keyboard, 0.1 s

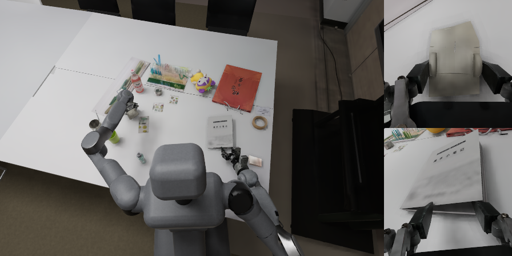R 196 1241 510, -26 52 82, 97 18 19, 62. L -471 1268 808, -19 94 28, 81 0 58, 71. Camera 1278, -2 88 47, 100 2 0

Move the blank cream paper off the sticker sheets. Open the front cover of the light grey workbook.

R> x1 L> x5
